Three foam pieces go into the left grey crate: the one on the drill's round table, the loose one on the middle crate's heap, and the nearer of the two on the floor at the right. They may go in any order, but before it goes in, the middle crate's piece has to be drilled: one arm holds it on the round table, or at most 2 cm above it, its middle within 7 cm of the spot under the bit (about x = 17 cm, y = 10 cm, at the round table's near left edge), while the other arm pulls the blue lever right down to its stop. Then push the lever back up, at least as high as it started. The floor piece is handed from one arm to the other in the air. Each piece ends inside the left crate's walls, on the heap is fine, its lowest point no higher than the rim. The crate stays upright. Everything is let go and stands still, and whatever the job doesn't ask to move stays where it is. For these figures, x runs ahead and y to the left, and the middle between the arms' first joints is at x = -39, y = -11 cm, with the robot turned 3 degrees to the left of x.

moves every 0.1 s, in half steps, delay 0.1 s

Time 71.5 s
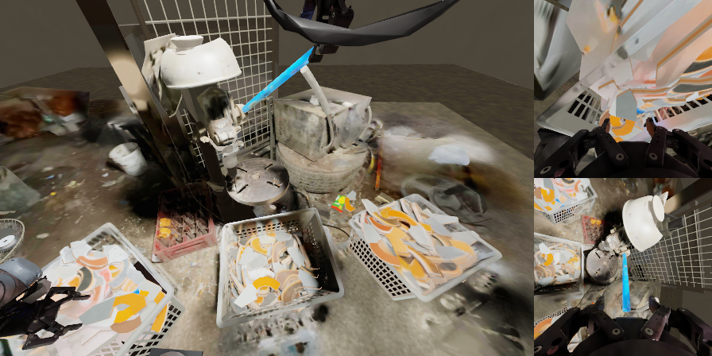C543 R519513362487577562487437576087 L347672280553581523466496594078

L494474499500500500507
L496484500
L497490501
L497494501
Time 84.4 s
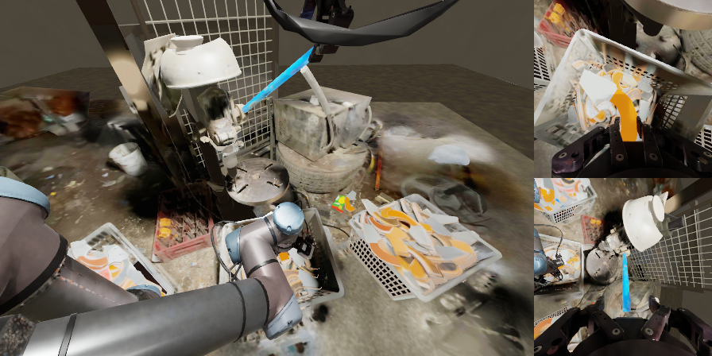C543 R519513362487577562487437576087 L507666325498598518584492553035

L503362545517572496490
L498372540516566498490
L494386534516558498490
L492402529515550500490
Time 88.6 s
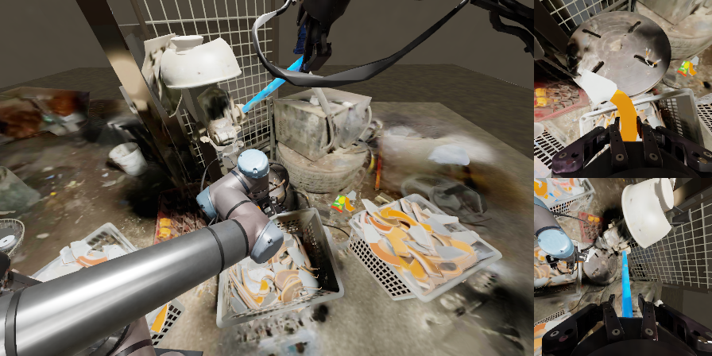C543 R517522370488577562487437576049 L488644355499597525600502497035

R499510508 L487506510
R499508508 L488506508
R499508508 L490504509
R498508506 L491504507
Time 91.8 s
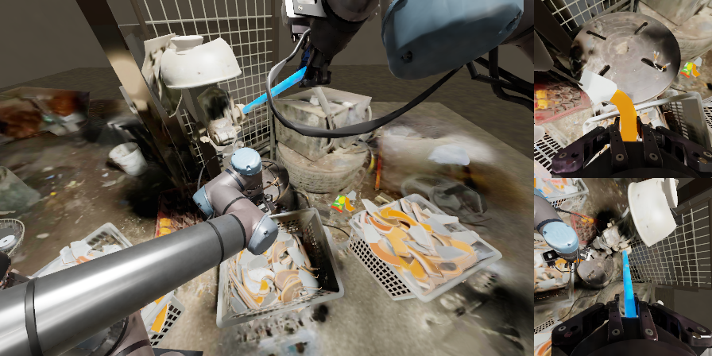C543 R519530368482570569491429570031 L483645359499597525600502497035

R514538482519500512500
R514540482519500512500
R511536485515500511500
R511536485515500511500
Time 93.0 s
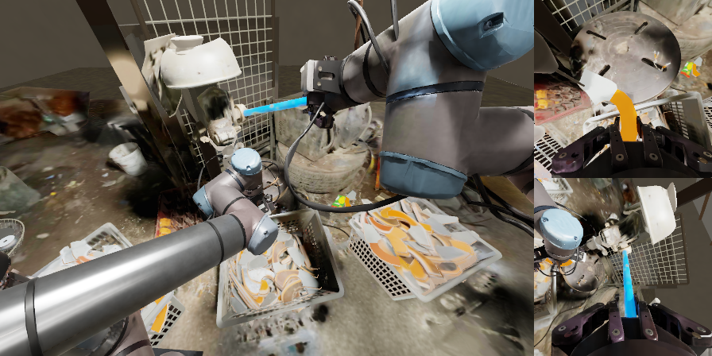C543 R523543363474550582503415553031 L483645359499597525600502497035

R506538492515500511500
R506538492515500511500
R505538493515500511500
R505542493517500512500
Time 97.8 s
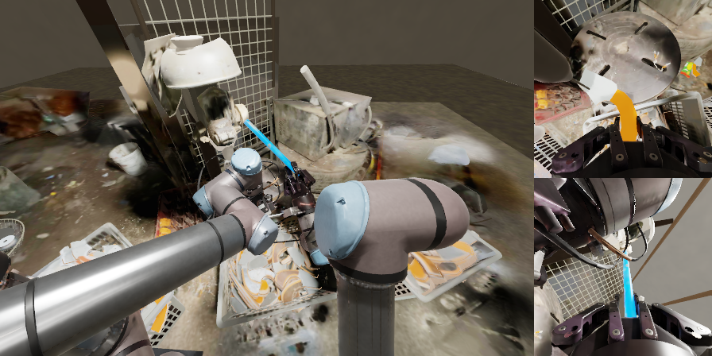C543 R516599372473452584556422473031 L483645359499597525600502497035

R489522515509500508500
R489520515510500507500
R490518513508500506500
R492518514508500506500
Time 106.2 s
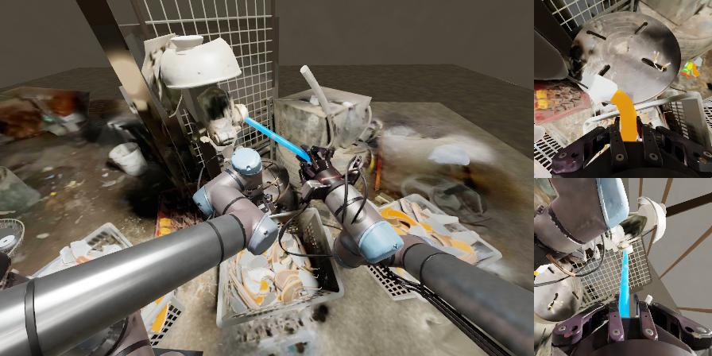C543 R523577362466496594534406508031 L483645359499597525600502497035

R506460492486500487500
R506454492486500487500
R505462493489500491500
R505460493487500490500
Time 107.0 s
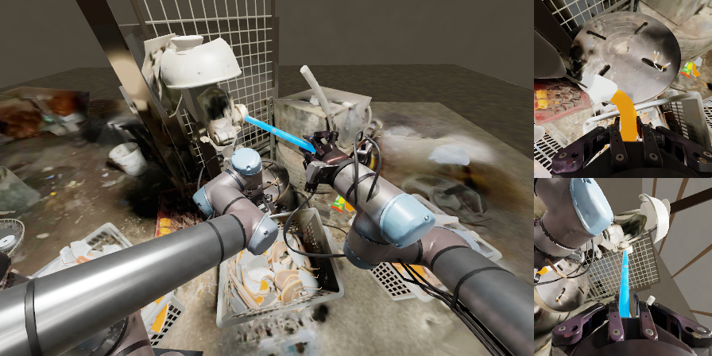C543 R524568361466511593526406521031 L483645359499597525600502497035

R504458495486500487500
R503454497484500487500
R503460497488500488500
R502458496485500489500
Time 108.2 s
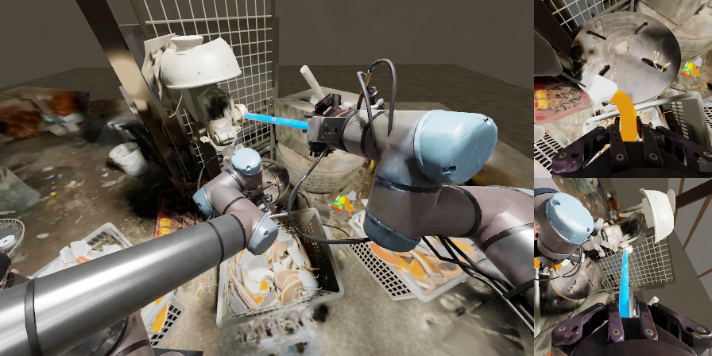C543 R524554361469535589512409540031 L483645359499597525600502497035

R496450505482500486500
R495450507482500486500
R495450507482500486500
R496460505485500489500
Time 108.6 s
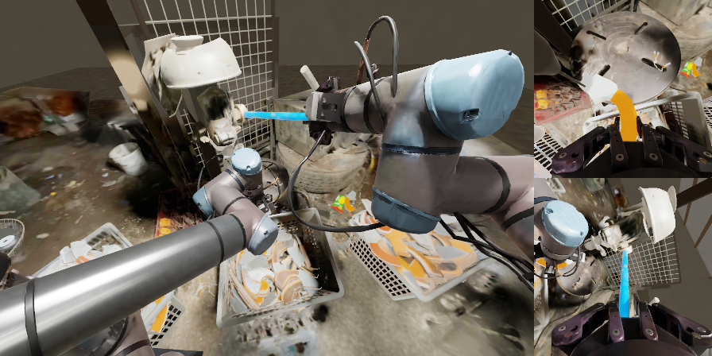C543 R524549362471543586507412547031 L483645359499597525600502497035

R495462507485500489500
R494460508485500489500
R493456510483500488500
R493454512481500488500
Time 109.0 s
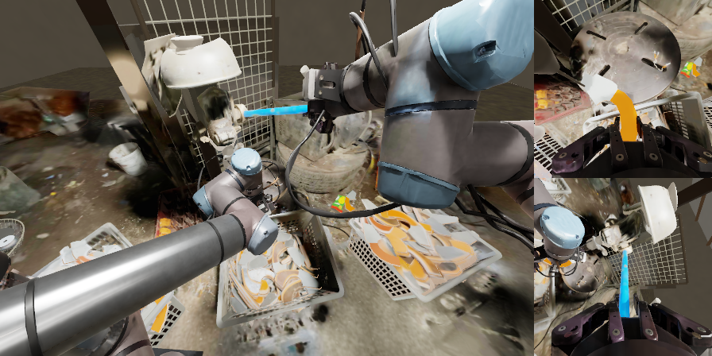C543 R523544363473550582503415553031 L483645359499597525600502497035

R493460510485500489500
R493460510483500488500
R491460511484500487500
R490458513482500486500
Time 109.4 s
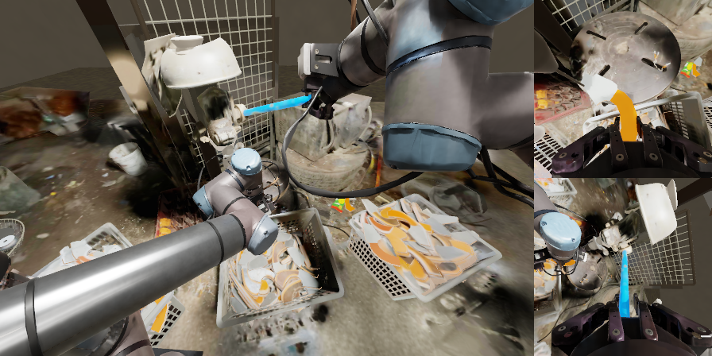C543 R522539365476557578499419559031 L483645359499597525600502497035

R489456515482500486500
R490462513483500488500
R489462515483500488500
R489462515483500488500
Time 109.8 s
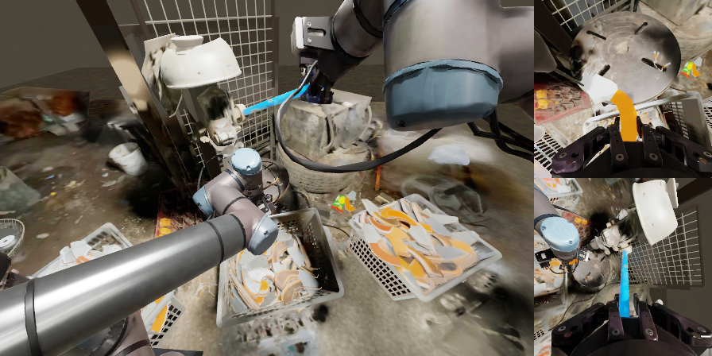C543 R521535366479564574495424565031 L483645359499597525600502497035

R488460517483500488500
R488458519482500486500
R490468513487500490500
R489468515485500489500
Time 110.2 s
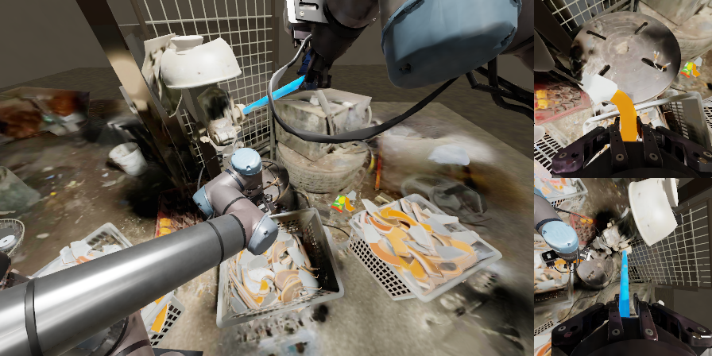C543 R519530369483571569491430570031 L483645359499597525600502497035

R488468517485500489500
R488464519483500488500
R488468517485500489500
R488466519485500489500
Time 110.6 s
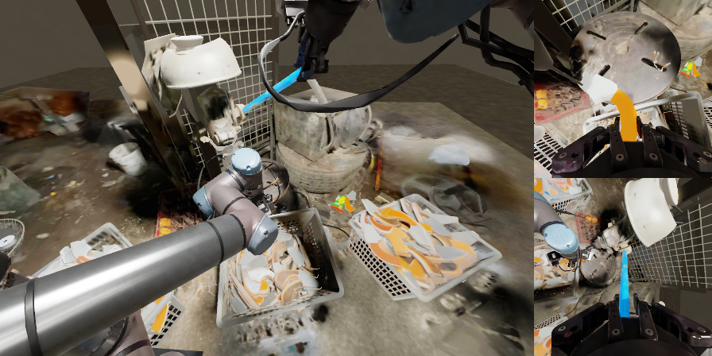C543 R518527371486576564488435575031 L483645359499597525600502497035

R487466521483500488500
R488472517487500490500
R489476515489500491500
R493480512491500492500
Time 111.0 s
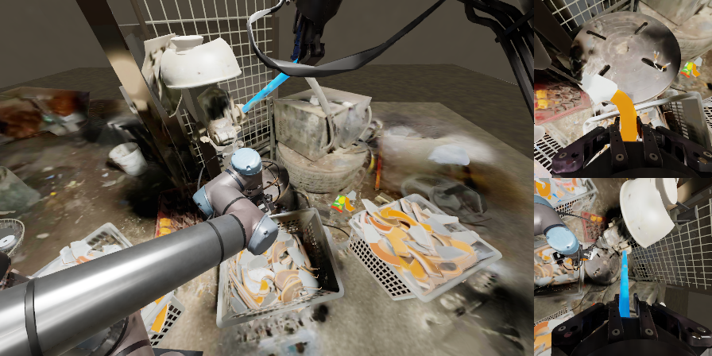C543 R516523373489580558486441579031 L483645359499597525600502497035

R494484508493500495500
R496488505
R499492502
R500494500
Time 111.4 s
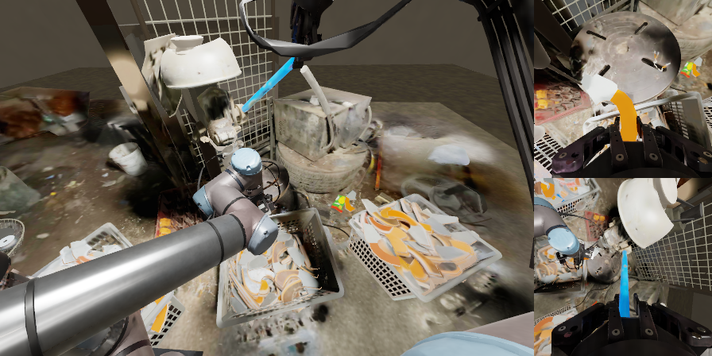C543 R515522375491583556484444581031 L483645359499597525600502497035

R500496500
R501496498
hold
hold
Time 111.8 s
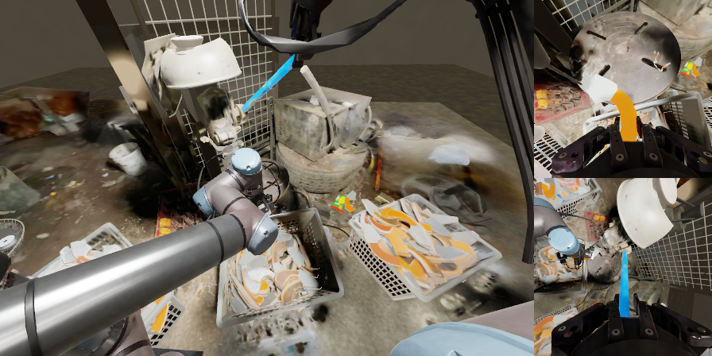C543 R515521375492583555484444581031 L483645359499597525600502497035

hold
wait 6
R500500500500500500519 L508496491
R499500502500500500519 L516492483
R499502502500500500519 L524488475
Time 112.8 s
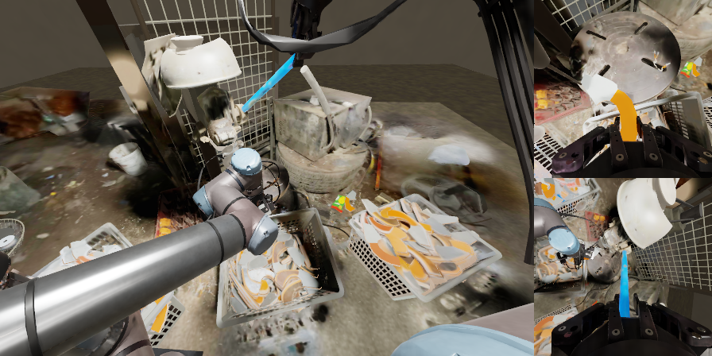C543 R515521374492583556484444581031 L484645359499597525600502497035

R499502502500500500519 L523488477
R496502500500500500509 L526490474
R490500498 L529492473
R484500496 L531492472
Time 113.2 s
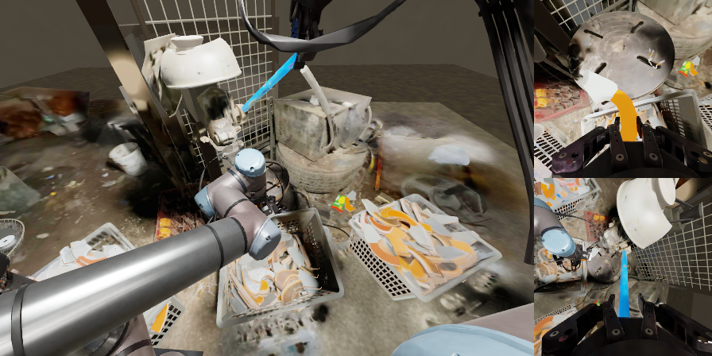C543 R515521374492583556484444581050 L486644356499597525600502497035

R483498495 L531494472
R482498497 L529496473
R484502497 L526496474
R486502498 L520498478
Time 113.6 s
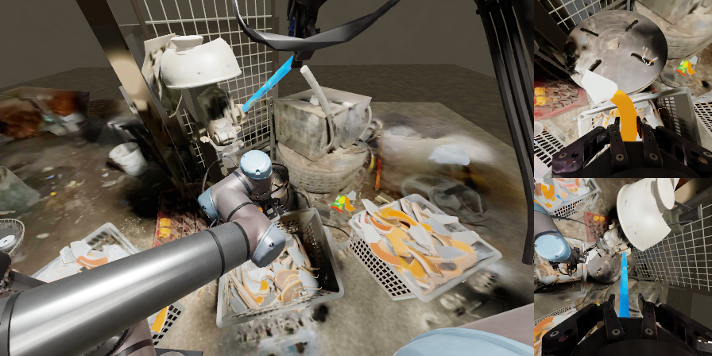C543 R513520374492582556484443581050 L490643353499597525600502497035

R484502497 L519498480
R482502497 L517498481
R480502496 L516498483
R478500495 L516498483
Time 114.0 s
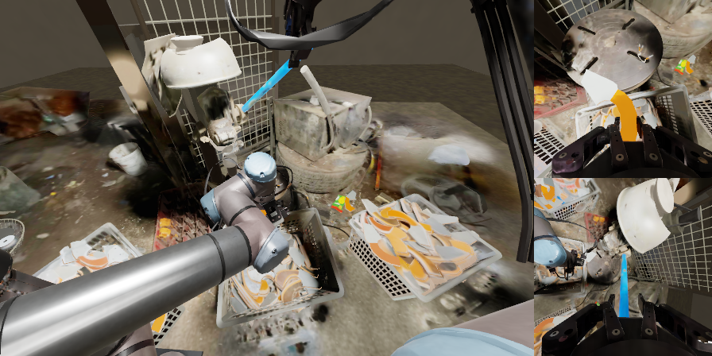C543 R511519373491582556484443581050 L493643350499597525600502497035

R480500496 L515500485
R480500496 L513500486
R482502497 L512500488
R484502497 L511500489
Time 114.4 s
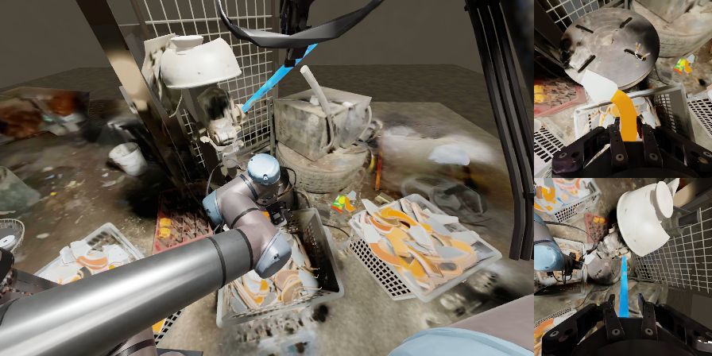C543 R509519372491582556484443581050 L495643349499597525600502497035

R487504499 L508500491
R487504499 L505498493
R489504500 L502496496
R489502500 L501494498
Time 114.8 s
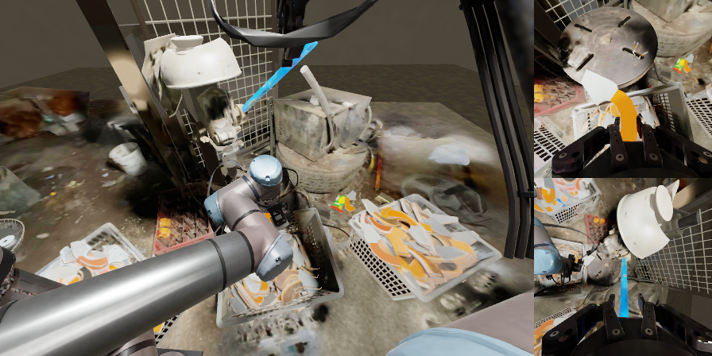C543 R508519372491582556484443581050 L496643347499597525600502497035

R489502500 L501494498
R489502500 L500494500
R489502500 L500492500
R489504500 L500492500
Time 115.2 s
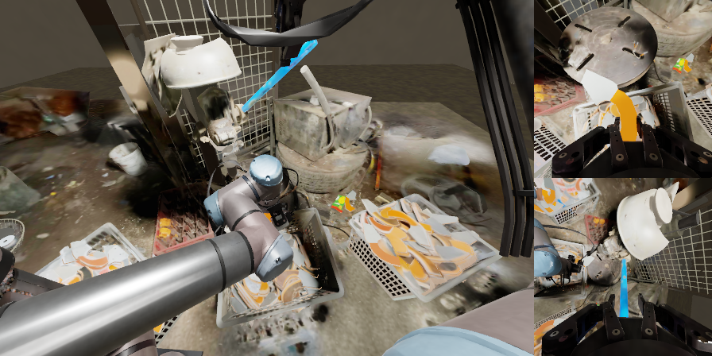C543 R506518371491582556484443581050 L496643347499597525600502497035

R491504501 L500492500
R491504501 L502492501
R491504501 L502494501
R491504501 L501494503
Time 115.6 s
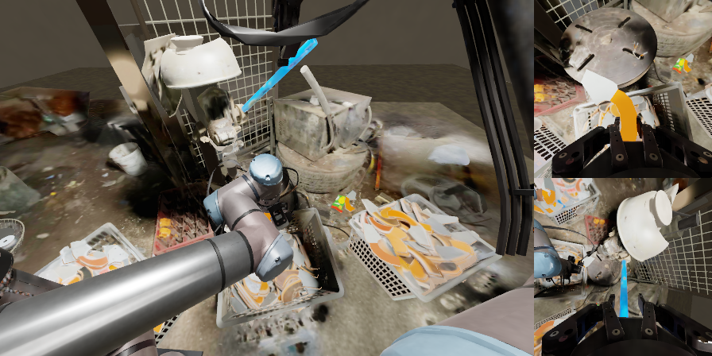C543 R505518371491582556484443581050 L496642347499597525600502497035

R491504501 L499494502
R490504498 L499494502
R492504499 L499494502
R494504499 L500494500
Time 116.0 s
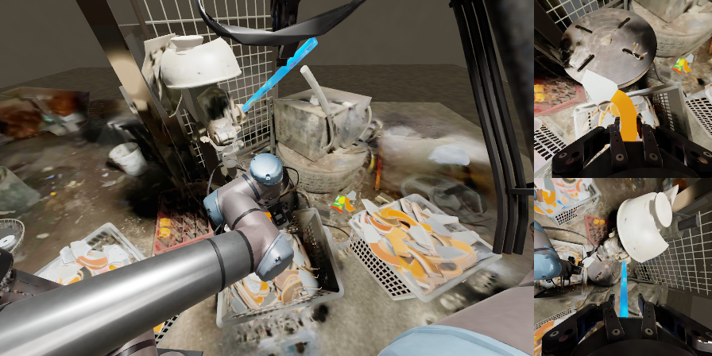C543 R505518371491582556484443581050 L496642347499597525600502497035

R495504502 L500496500
R497504503 L500496500
R497504503
R497504501
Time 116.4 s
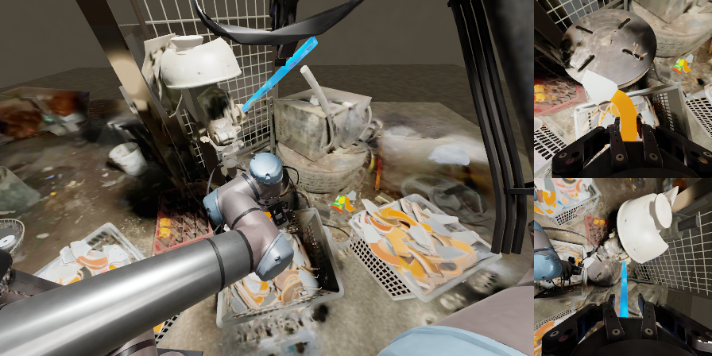C543 R504518371491582556484443581050 L496641347499597525600502497035

R499504502
R499504502
R499504502
R499504502
R499504502
R499504502
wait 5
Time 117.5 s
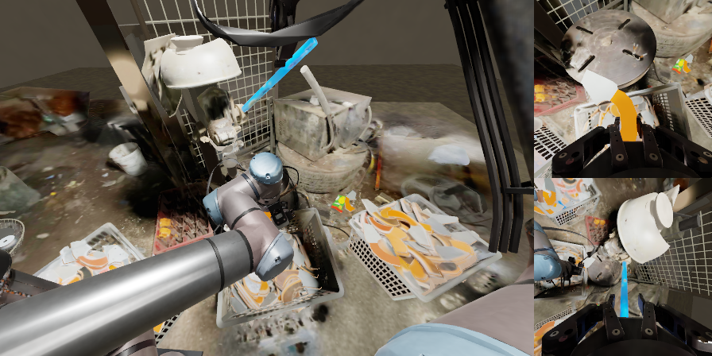C543 R504519371492583556484444581050 L496641347499597525600502497035

hold
L501498477499504502490
L499494432499510506490
L497492410499512508490
L495494420499510508490
L494498443499508506490
L494500467
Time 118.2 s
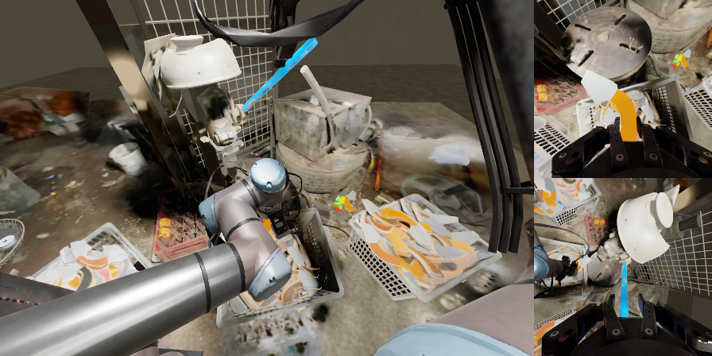C543 R504519371492583556484444581050 L496640339497597525600504493035

L496502483
L497502492
L498502495
hold
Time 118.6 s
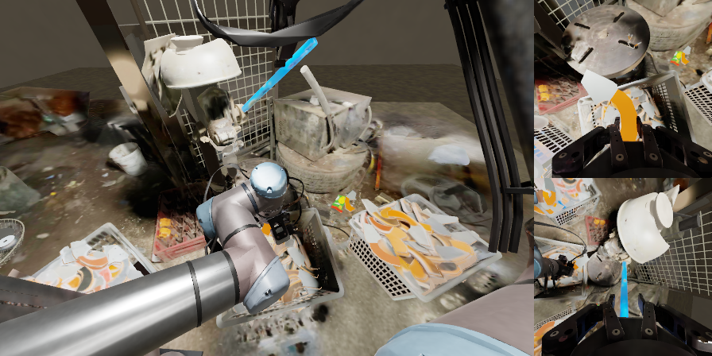C543 R504519371492583556484444581050 L496639336497597525599506491035

hold
hold
L489502506498494499490
L456506516498482499490
L408512528498464499490
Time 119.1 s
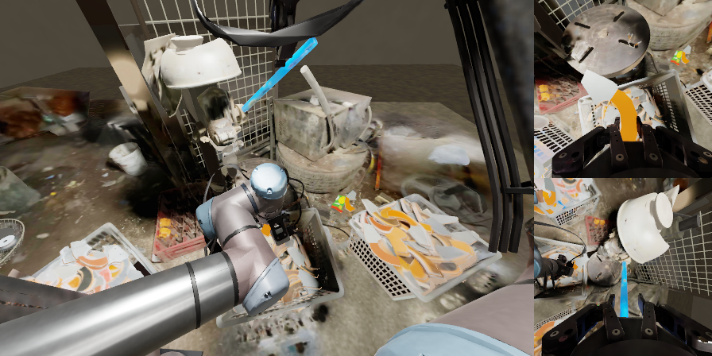C543 R504519371492583556484444581050 L495640336496597525599506492035

L346518539499442497490
L287526542497420497490
L229534535498400495490
L277528523499418497490
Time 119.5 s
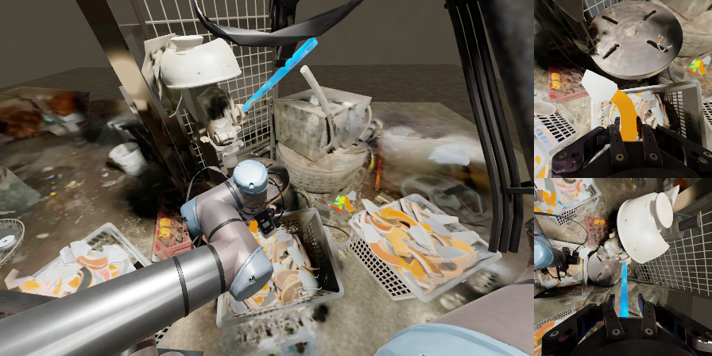C543 R504519371492583556484444581050 L479642340492597523599505513035

L246534505500404496490
L220540479500392496490
L271534476499410497490
L241542449501396498490
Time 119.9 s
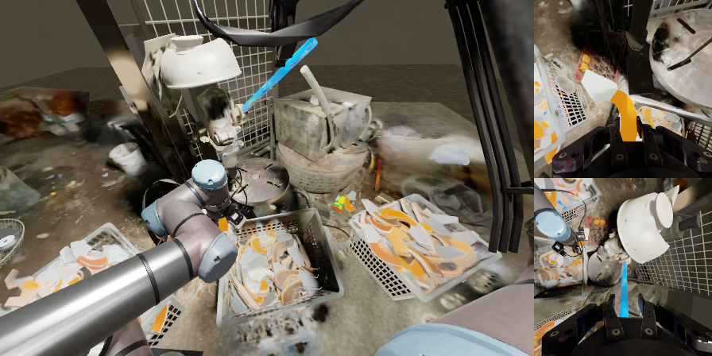C543 R504519371492583556484444581050 L448646342485597518586504551035

L227548416501384498490
L282538425501406498490
L267544394501394498490
L266550366503386499490
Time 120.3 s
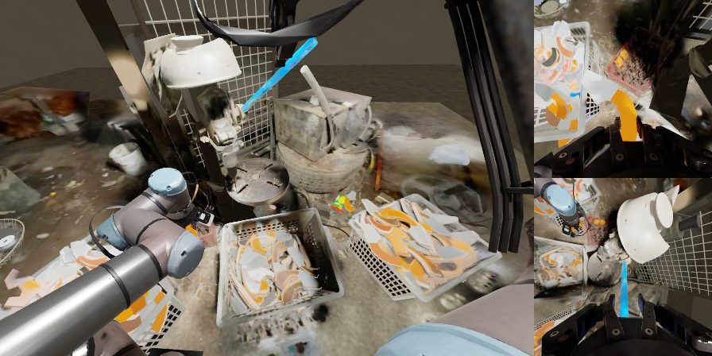C543 R504519371492583556484444581050 L418651334480597510556503582035

L317540388503408499490
L317544363502400501490
L330546347502398501490
L340548334502396501490
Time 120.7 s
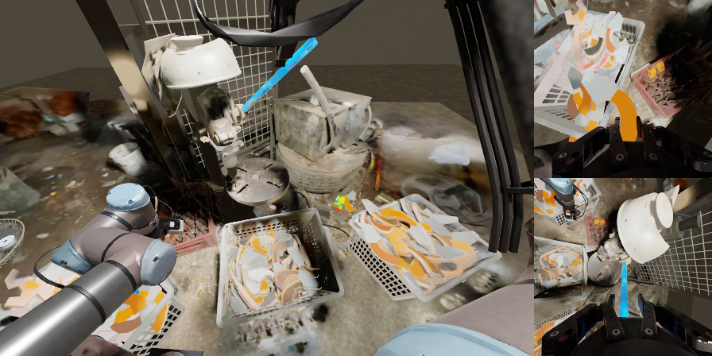C543 R504519371492583556484444581050 L393656320477597502518502598035

L358548333502400501490
L388542350502414501490
L421532384502436501490
L452522423502458501490
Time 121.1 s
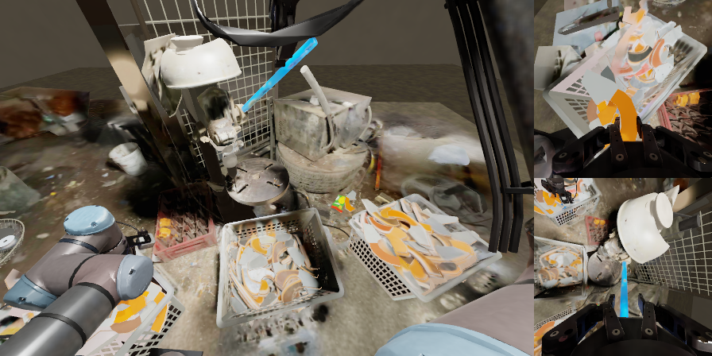C543 R504519371492583556484444581050 L375661301478597494477501597035

L473512456500476500490
L488506477500488500490
L494504489500494500490
L498502495
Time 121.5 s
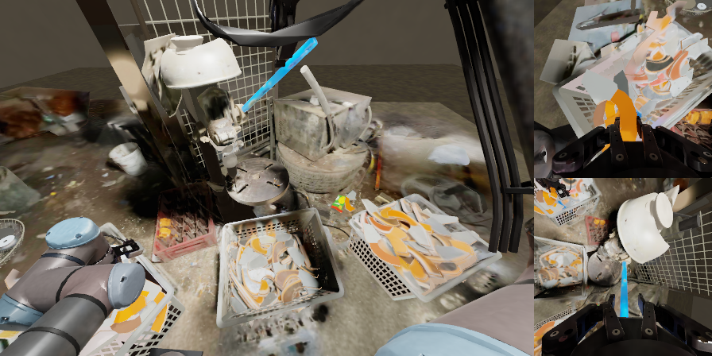C543 R504519371492583556484444581050 L371663294478597491464501593035

hold
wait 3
L500512500
L499524502
L499532502
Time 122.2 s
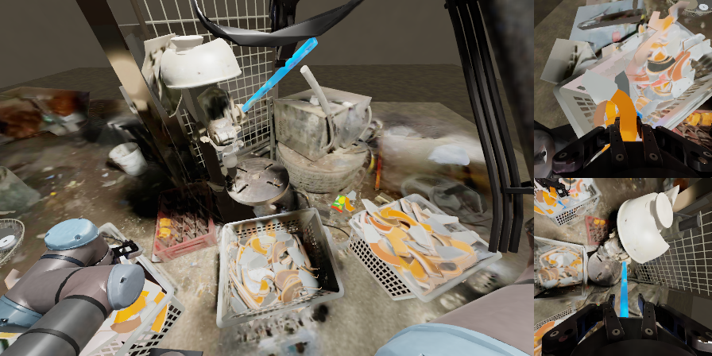C543 R504519371492583556484444581050 L371664293478597491463501593035

L500540500
L500544500
L502546501
L502548501
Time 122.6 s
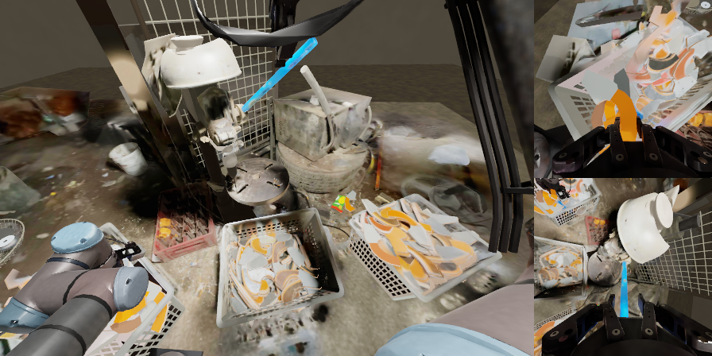C543 R504519371492583556484444581050 L370668293478597491463500593035

L502538501
L502538501
L500538500
L500538500
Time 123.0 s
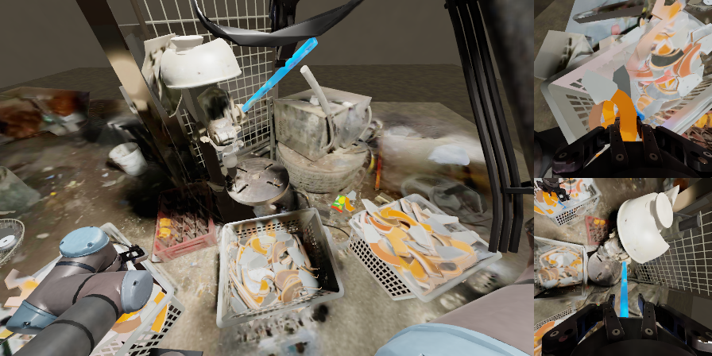C543 R504519371492583556484444581050 L371673293479597491463501593035

L500538500
L500528500500500500523
L500520500500500500523
L500512500500500500523
